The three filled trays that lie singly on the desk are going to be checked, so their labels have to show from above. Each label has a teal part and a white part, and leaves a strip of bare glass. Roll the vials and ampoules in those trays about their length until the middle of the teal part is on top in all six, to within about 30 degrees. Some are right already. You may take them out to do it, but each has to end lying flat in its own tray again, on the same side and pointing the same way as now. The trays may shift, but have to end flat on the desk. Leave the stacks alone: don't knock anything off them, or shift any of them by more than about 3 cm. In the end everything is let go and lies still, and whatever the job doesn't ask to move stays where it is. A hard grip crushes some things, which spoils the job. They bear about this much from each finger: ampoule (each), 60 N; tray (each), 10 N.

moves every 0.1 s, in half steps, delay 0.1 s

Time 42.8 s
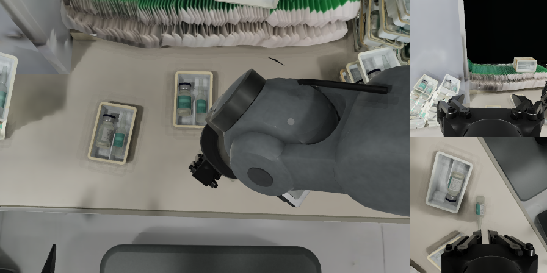C577 R498672283475596509441492419014e586541256 L447625253517530594598501482090e421570101

R513500515473502520500e490470505
R517502519475500517500
R513504517475502517500
R513508511473502518500e480510509
R510510507473502520500e469516512
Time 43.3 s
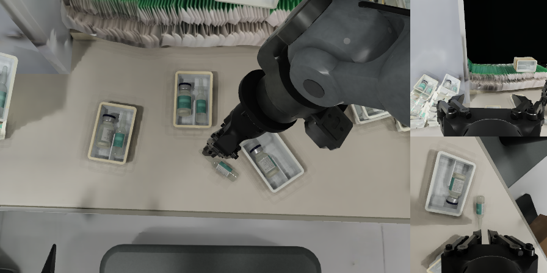C577 R499671284458590487445463425014e586540256 L447625253517530594598501482090e421570101

R511512509473500518500
R510512507473500518500
R508514508477500515500
R506514506479500513500
R502516502483500511500
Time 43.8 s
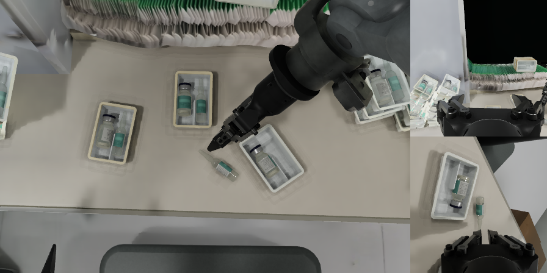C577 R500671286442574466455436438014e578549258 L447625253517530594598501482090e421570101

R498522500486500509500
R494524494492500504500e466530502
R492524492e474518504
R493518490
R494514494498500502500
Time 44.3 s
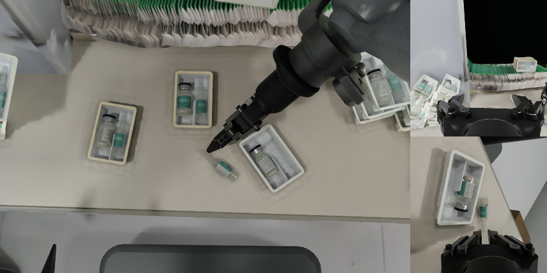C577 R500675286439569462457430442014e572556259 L447625253517530594598501482090e421570101

R494510494
R492510492
R490508493
R490508493
R492504496
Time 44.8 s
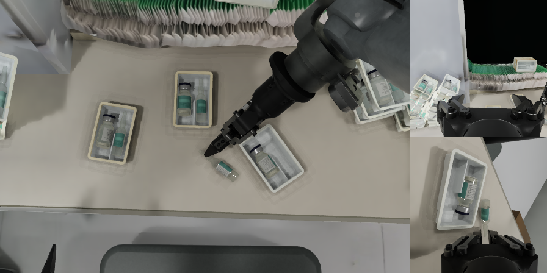C577 R499678284438569462457430443014e571559258 L447625253517530594598501482090e421570101

R494502498
R494500498
R494500498
R494500498
R496500498
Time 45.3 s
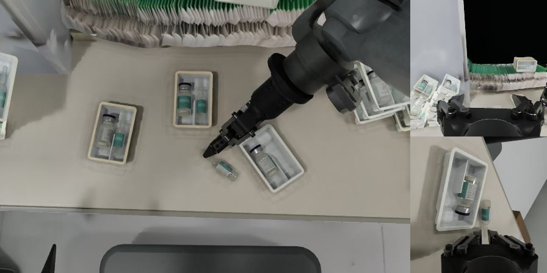C577 R498678284438569461457430443014e571559258 L447625253517530594598501482090e421570101

hold
hold
hold
R498498500498500500491
R500498500498500500491
R500490500500500500495
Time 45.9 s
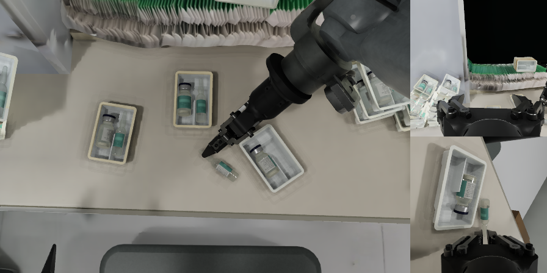C577 R498678284438568461458429443010e571559258 L447625253517530594598501482090e421570101

R502480498
R502464504504500496500
R502456508510500493491
R511454509515504489491
R527460508519510485491
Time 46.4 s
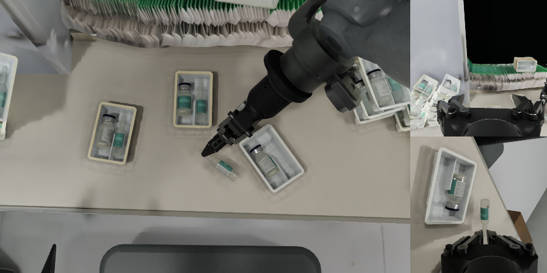C577 R498672284442574466453436439010e576549259 L447625253517530594598501482090e421570101

R535470508523512483491
R535480508523512483491e541424488
R532484504523512483491e527430488
R540490504523510479491
R538490502521512479491
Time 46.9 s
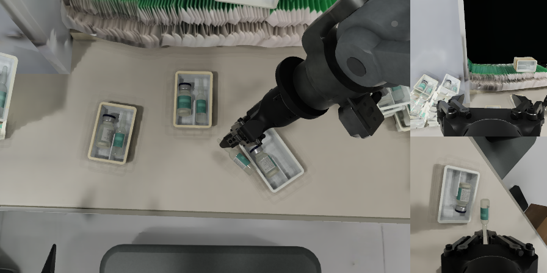C577 R507669287455589490437460434010e586532256 L447625253517530594598501482090e421570101

R536492504521512477491
R536492502521512477491
R532492502521512477491
R534494500519512477491
R530496500517510479491
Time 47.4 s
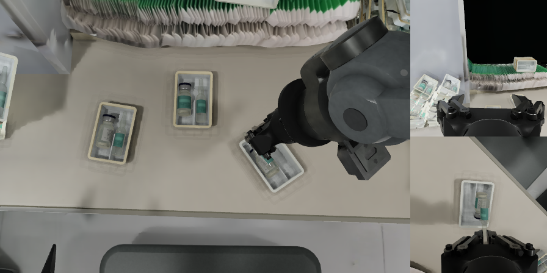C577 R516669289473596511424486437010e589525254 L447625253517530594598501482090e421570101

R518498499511504487491
R514498497509504487491
R520498503509506485491
R510498499507504490491
R508502502506502492491
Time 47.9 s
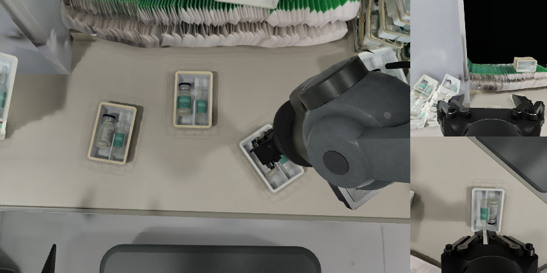C577 R521668289487596523419503442010e587523255 L447625253517530594598501482090e421570101

R506508500504500494491
R504512500504500494491
R506514498504502494491
R504514496504502494491
R504510496
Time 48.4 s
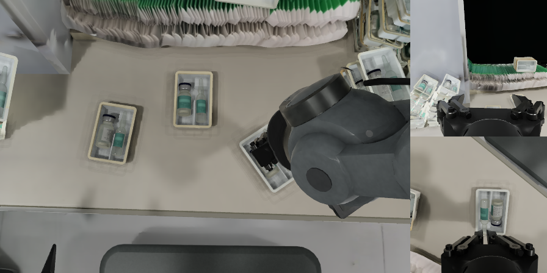C577 R523670290494596528418511443010e584524256 L447625253517530594598501482090e421570101

R502506496
hold
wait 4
R500512500
R498520500
R500520498
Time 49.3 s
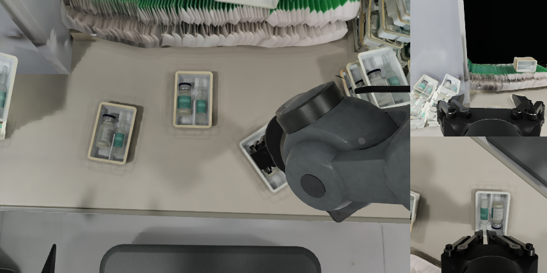C577 R523673290495596528418512444010e583526257 L447625253517530594598501482090e421570101

R500516500
R500514500
R500512500
R500510500
R500510500
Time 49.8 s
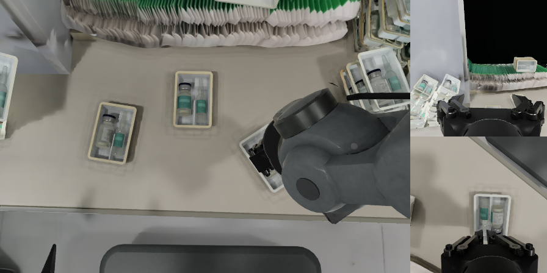C577 R523676290495596528418512444010e582529258 L447625253517530594598501482090e421570101

R500510500
R500508500
hold
hold
hold
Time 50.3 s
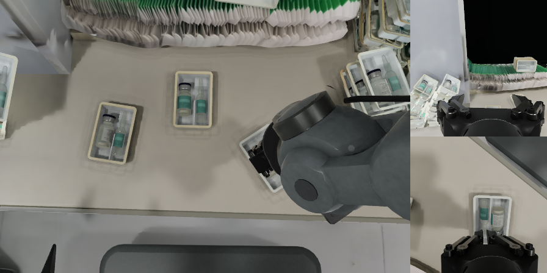C577 R523677290495596528418512444010e581530258 L447625253517530594598501482090e421570101

hold
R498500500500500500514
hold
R500492498
R502482496500500500494
R504466492500502500491
R504456492500502500493
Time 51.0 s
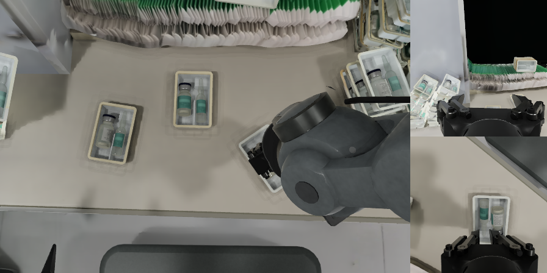C577 R523676289495596528418512443018e582528258 L447625253517530594598501482090e421570101

R504460496490502505500
R508468500483504511500
R515468509479510513500
R519468509473512516500
R517472513473510518500
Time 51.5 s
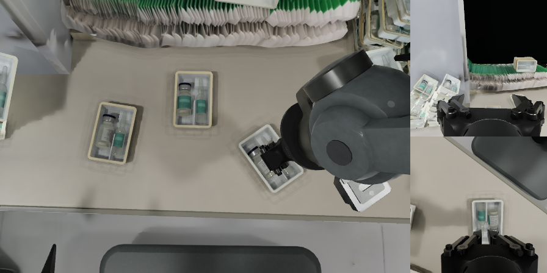C577 R525668285487599510416494446014e588522254 L447625253517530594598501482090e421570101

R519478515473512516500
R517488511475510511500
R515496511479510511500e484496507
R512500505482508509500e475492511
R518504505482504505500
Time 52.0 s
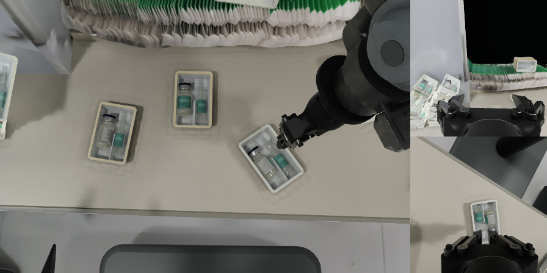C577 R528665285475596489414473456014e590522253 L447625253517530594598501482090e421570101

R510502505480504507500
R510506505488504503500e467500516
R504504504484544493500e461482514
R504500502475580481500
R506498502471596478500
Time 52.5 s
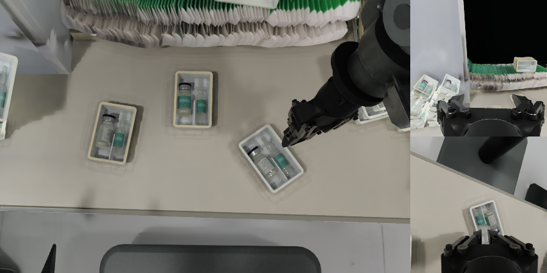C577 R529666286471594481406468488014e584521256 L447625253517530594598501482090e421570101

R504498498467602478500
R504498494465608476500
R504498496463612476500
R502496492467600478500
R502496492471586482500e520506495
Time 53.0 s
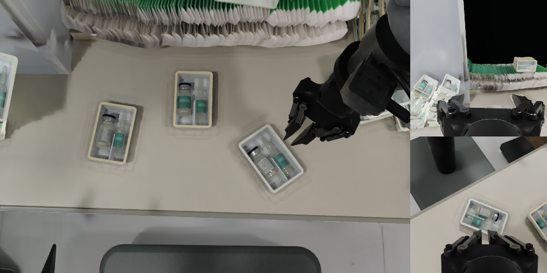C577 R530666287471594482424489564014e580518257 L447625253517530594598501482090e421570101

R498494494486542493500e522508493
R492496498496510502500
R496498498
R496498498
R496496498
R496496498
R496498498
